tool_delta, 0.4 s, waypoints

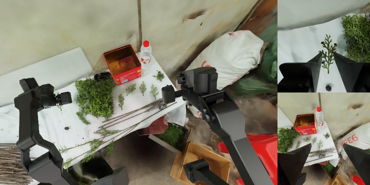R 165 493 263, -18 67 72, 97 -1 25, 86. L -450 697 265, -8 93 35, 97 0 23, 29. Camera 769, 0 91 42, 100 0 0

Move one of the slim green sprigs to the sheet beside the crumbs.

R500500500 L492500522500500499496
